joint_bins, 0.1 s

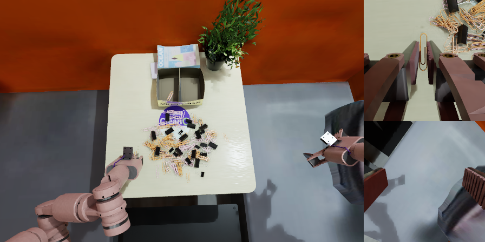R joints -73 54 121 -128 55 135 -16, 394 -438 127, 30 2 -95, 60 -78 17, 81. L joints -116 -102 152 -115 4 122 -74, 388 163 73, 40 -3 -91, -5 -100 1, 9. Camera 207 23 943, 33 -3 -94, -3 -100 2

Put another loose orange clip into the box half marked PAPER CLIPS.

128 128 128 128 128 128 128 255 127 128 127 128 127 128 128 24
